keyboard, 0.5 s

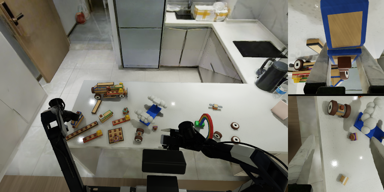R 97 747 331, -64 64 42, 12 -45 88, 78. L -464 896 564, 15 86 49, -95 -2 32, 31. Camera 957, 0 77 64, 100 -1 0

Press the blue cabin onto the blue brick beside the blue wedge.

L> d3 f2 s1 k1 x31
